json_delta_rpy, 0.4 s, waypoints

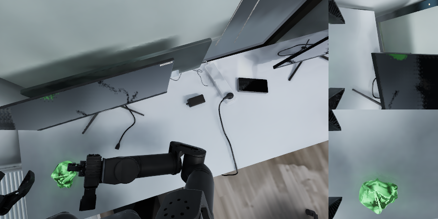R 205 112 123, 8 42 -90, 28 86 43, 108. L 271 336 197, 80 -21 -56, -25 -97 1, 108. Camera 198 -231 871, 20 -7 -98, -28 -96 1

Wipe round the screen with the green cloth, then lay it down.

{"right": {"position": {"x": -15.9, "y": 128.3, "z": -27.6}, "rotation": {"roll": 3.0, "pitch": -3.6, "yaw": 11.8}}}
